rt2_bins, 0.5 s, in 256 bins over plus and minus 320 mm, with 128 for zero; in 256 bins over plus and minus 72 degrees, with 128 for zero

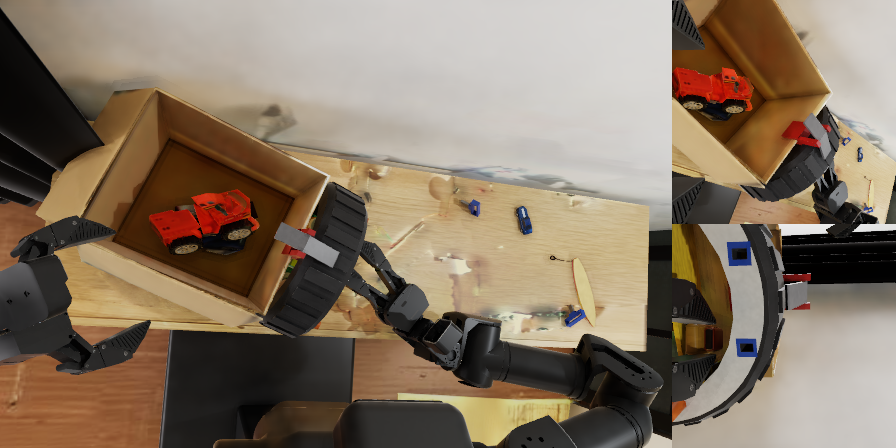R 310 -12 230, 62 78 1, 78 -62 -2, 29. L 249 302 394, 28 -57 -77, -90 -44 0, 108. Camera 277 230 1019, 9 -27 -96, 8 -96 28

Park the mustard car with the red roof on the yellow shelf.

0 128 129 127 129 128 126 255 128 128 128 128 128 128 1
